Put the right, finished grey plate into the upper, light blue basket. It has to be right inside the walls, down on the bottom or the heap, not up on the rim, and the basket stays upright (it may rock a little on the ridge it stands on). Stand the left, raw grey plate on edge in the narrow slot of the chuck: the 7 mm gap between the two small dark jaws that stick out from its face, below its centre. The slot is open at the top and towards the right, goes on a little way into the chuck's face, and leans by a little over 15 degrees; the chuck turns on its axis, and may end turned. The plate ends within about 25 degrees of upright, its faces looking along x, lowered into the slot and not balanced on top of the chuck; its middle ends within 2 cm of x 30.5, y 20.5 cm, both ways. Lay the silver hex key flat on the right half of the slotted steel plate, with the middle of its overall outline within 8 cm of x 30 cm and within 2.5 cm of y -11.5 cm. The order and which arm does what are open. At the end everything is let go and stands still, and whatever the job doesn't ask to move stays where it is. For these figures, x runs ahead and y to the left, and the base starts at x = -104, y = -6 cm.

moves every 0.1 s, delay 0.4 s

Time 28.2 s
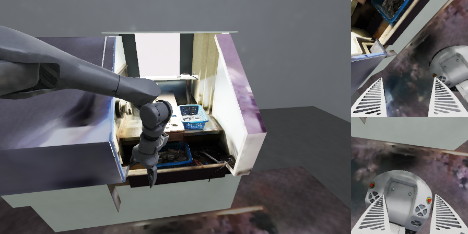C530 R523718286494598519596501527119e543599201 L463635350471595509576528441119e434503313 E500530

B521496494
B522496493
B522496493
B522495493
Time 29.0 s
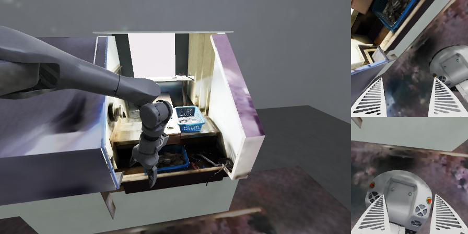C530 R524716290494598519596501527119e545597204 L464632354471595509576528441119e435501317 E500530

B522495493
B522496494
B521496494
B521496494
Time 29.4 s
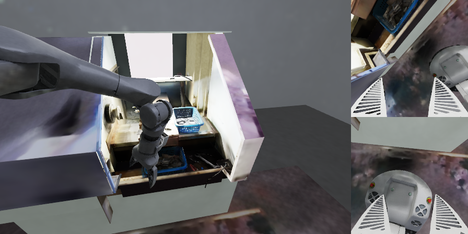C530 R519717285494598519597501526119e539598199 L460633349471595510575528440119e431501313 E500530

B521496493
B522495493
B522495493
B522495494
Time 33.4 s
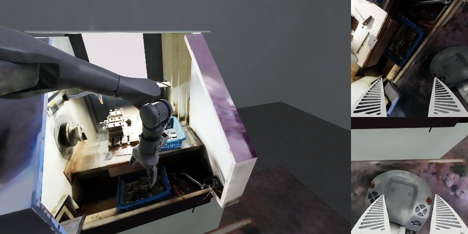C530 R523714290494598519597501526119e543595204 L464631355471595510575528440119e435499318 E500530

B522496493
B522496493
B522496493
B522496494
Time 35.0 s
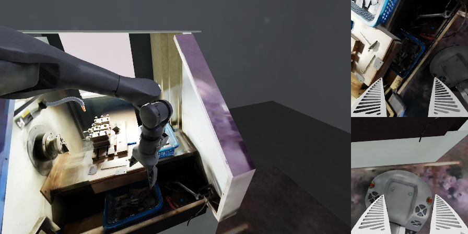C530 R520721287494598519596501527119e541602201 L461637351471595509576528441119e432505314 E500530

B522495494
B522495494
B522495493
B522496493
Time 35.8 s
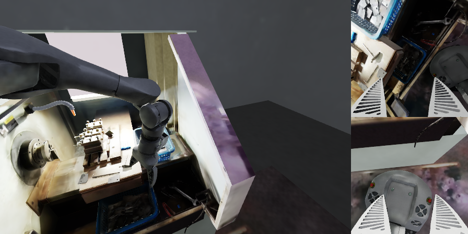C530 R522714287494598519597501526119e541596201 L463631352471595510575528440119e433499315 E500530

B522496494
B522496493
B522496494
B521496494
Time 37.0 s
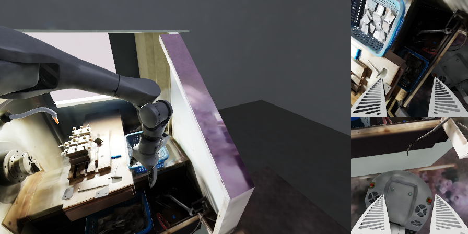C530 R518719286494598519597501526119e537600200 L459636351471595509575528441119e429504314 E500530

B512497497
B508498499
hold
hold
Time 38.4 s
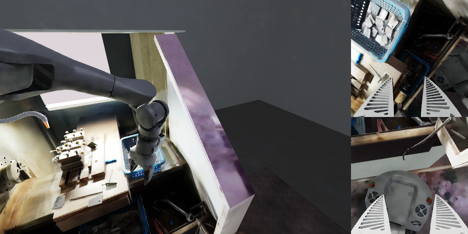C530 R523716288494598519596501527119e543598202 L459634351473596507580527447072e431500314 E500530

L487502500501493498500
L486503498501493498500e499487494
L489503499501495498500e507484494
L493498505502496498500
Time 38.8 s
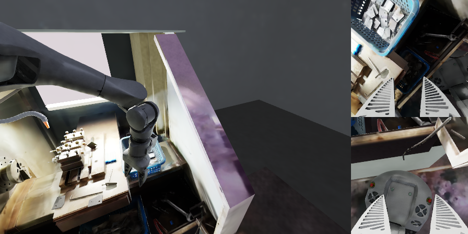C530 R523716288494598519596501527119e543598202 L454636350475597505586524455068e429496312 E500530

L489500503502495498500
L486503500501493498500
L487503499501493498500e495494495
L487503499501493498500e496493494
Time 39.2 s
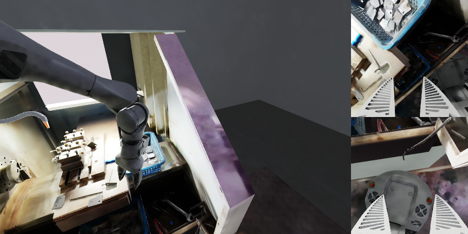C530 R523716288494598519596501527119e543598202 L449638348478597503590522463068e427494310 E500530

L492500501502495498500
L491501499501495498500
L489503498501494498500
L487504499501493498500
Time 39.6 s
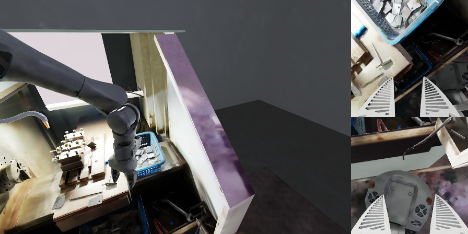C530 R523716288494598519596501527119e543598202 L444640347480598502594520471068e424493308 E500530

L487503499501493497500
L487503500501493497500e489500493
L489502501501495498500e493499495
L490501501501495499500
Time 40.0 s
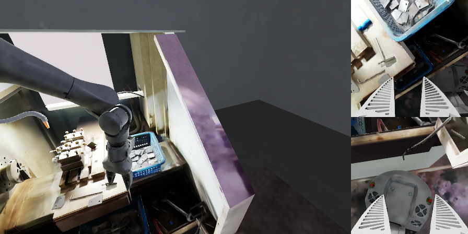C530 R523716288494598519596501527119e543598202 L439641346483598501597517481068e419493305 E500530

L487503500501494499500
L486504500501493498500
L486503500501493497500
L486503500501493498500e479508488
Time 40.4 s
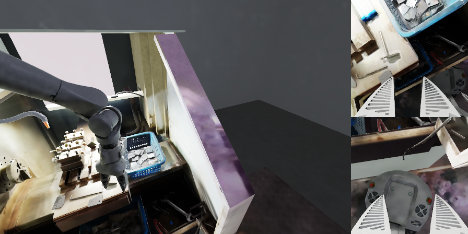C530 R523716288494598519596501527119e543598202 L434642345486599500598514489068e414494303 E500530

L489502501501495499500e482508490
L488504498501495498500
L485504497501494498500
L485503498501493498500
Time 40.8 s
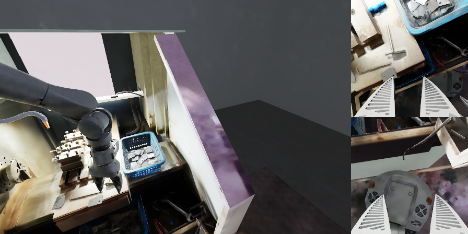C530 R523716288494598519596501527119e543598202 L429644344489599499599511499068e409495300 E500530

L486503500501493498500
L485503501501493498500
L488502501501495499500e485510489
L488503501501495499500e484512487
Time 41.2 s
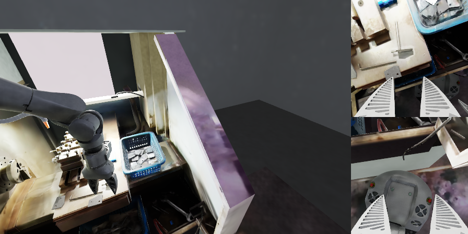C530 R523716288494598519596501527119e543598202 L424646342492600499599508508068e403498296 E500530

L486506496500494498500
L486505495500494498500
L488503497500495499500
L489502499501496499500
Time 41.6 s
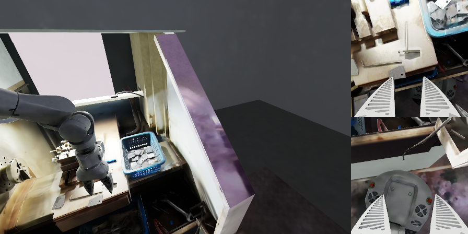C530 R523716288494598519596501527119e543598202 L420647342495600500598505517068e398501292 E500530

L490502499501496499500e490508490
L491502500501496499500
L491503499500497499500
L493504498
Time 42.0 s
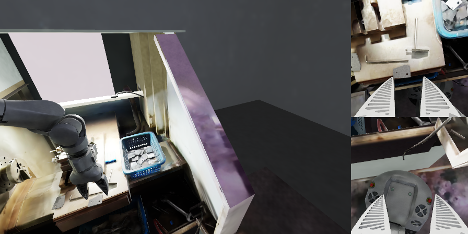C530 R523716288494598519596501527119e543598202 L415649340497600499597503524068e394504288 E500530

L496506499
L497506498
L497506499
L497505501500499500500
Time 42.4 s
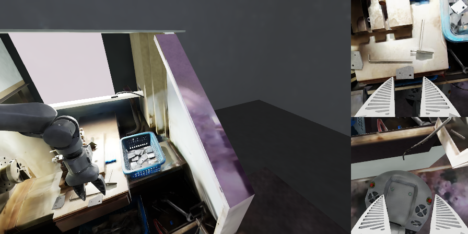C530 R523716288494598519596501527119e543598202 L413649341499600500596501529068e391506286 E500530

L496504501
L497503502
L498503502
L498503502
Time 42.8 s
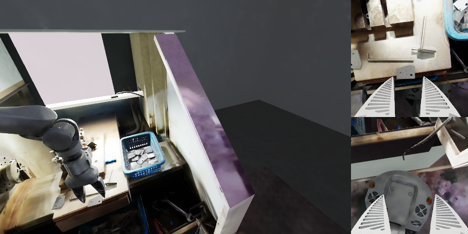C530 R523716288494598519596501527119e543598202 L412652339499600499596501529068e391507286 E500530

L497503502
L497503502
L497503502
L497503502e498505498
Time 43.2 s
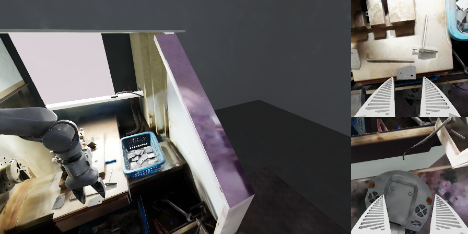C530 R523716288494598519596501527119e543598202 L412653339500600499596500530068e391508287 E500530

L497503502e497505498
L496505498
L497504498500499501500
L497503500
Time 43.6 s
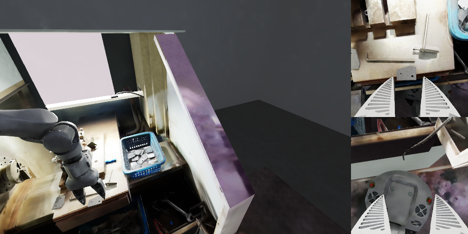C530 R523716288494598519596501527119e543598202 L412654341500600500596500529068e391508287 E500530

L498502500
L498502500
L498501501
hold
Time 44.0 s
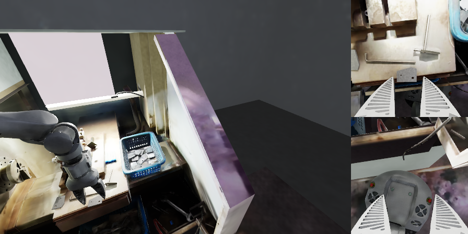C530 R523716288494598519596501527119e543598202 L412655340499600500595501531068e391510287 E500530

hold
hold
hold
hold
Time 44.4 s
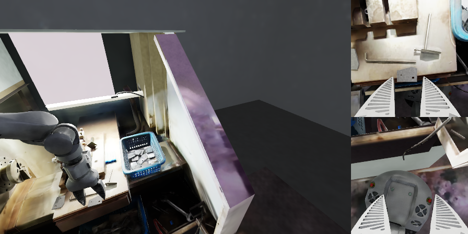C530 R523716288494598519596501527119e543598202 L411656340499600500595501531068e391510287 E500530

hold
L499501501
L499502501
L499502501
L499502501
L499502501
L499502501
L499503501
L498503501
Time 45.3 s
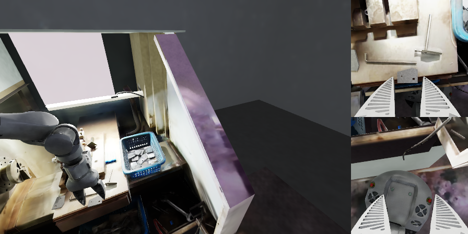C530 R523716288494598519596501527119e543598202 L411657340499600500595501531068e391510287 E500530

L498502500
L499502500
L499502500
L499503501
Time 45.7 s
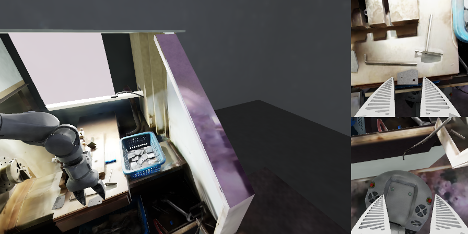C530 R523716288494598519596501527119e543598202 L410658341499600500595501531068e391511288 E500530

L500503500
L500503499
L500503500
L500503500
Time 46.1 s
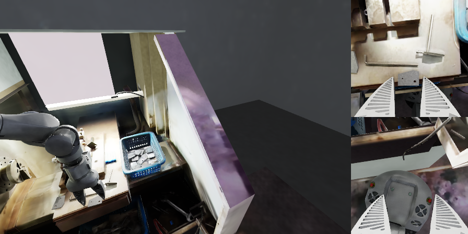C530 R523716288494598519596501527119e543598202 L410658341499600500595501531068e392511288 E500530

L500503500
L500503500
L500503500
L499503500
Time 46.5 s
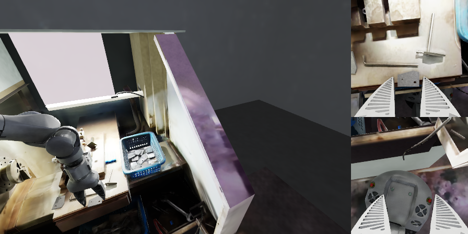C530 R523716288494598519596501527119e543598202 L410659341499600500595501531068e392511289 E500530

L500500500
hold
hold
hold
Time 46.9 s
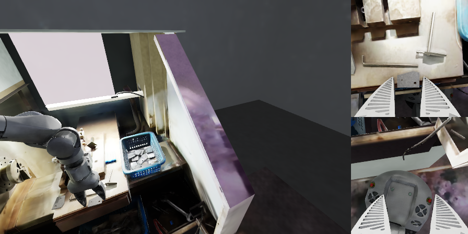C530 R523716288494598519596501527119e543598202 L410660341499600500595501531068e392512290 E500530

L500501500500500500471
L500501499500500500471
L500501499500500500488
L500501498500500500488
L500501498500500500488
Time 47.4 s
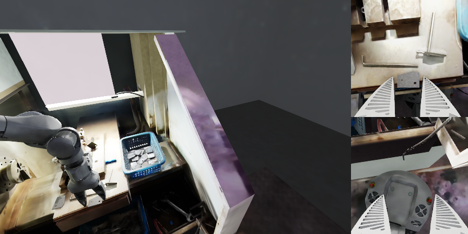C530 R523716288494598519596501527119e543598203 L410660341499600500595501531053e392512290 E500530

hold
L500488498
L500475498
L503471500
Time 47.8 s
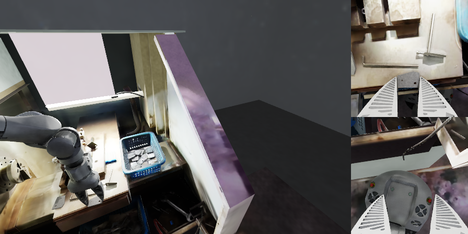C530 R523716288494598519596501527119e543598203 L410660341499600501595501531052e392511289 E500530

L503473500
L503484499
L503494500
L503499497
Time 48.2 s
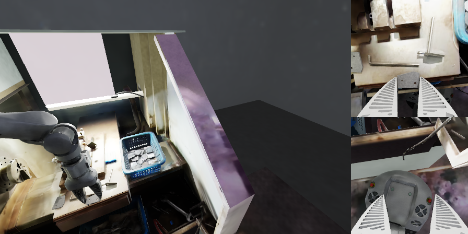C530 R523716288494598519596501527119e543598203 L409653341498600501595502531052e391509286 E500530

L503500497
L503500497
L503500497
L502500497
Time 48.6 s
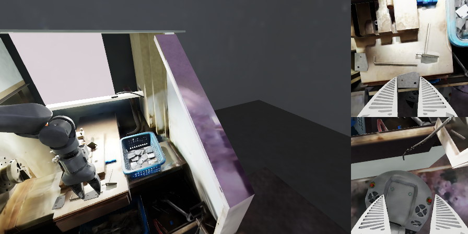C530 R523716288494598519596501527119e543598203 L409649342498600501595501531052e390507284 E500530

L501500498
hold
hold
hold
L503499505500502500490
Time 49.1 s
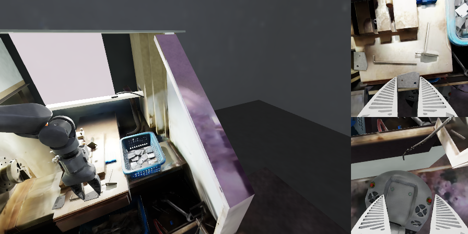C530 R523716288494598519596501527119e543598203 L410649341499600501595501531052e390507284 E500530

L506499511501504500490
L507499513502504500490
L505499512502504500490
L504499514502505501490
L503499512502504501490
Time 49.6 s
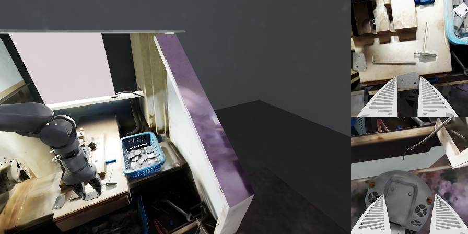C530 R523716288494598519596501527119e543598203 L412648343499600501596500528052e391507285 E500530

L503499511501504501490
L504499513502505501490
L504499514502505501490
L505499513502505500490
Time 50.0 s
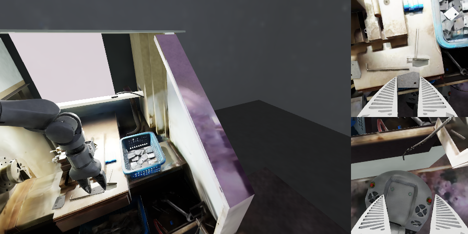C530 R523716288494598519596501527119e543598203 L414648347500600503597500524052e393506288 E500530

L504499514502505501490
L505499513502504501490
L505499514502505501490
L504500513502504501490
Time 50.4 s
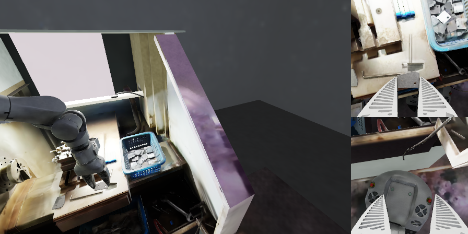C530 R523716288494598519596501527119e543598203 L417647353500600506599499517052e396505291 E500530

L504500512502504501490
L505500513502505501490
L505499515502505500490
L505500514502505501490
